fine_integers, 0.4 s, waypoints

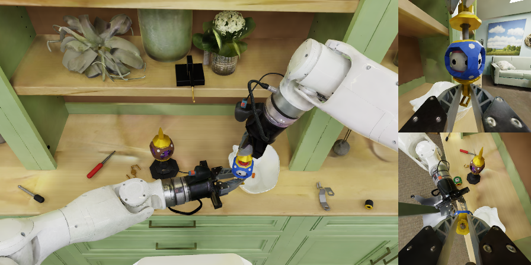R 468 -139 287, 10 36 -93, 96 -27 0, 20. L 465 -144 162, 24 -97 -2, -97 -24 1, 14. Camera 2 2 909, 65 -4 -76, -3 -100 2
46814,-13874,28670,-22902,-17408,-4417,1973,46493,-14388,16211,14059,-10828,13715,1392

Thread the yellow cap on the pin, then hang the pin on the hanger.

46808,-14074,27470,-22970,-17366,-4336,812,46520,-14396,16261,14062,-10839,13715,0
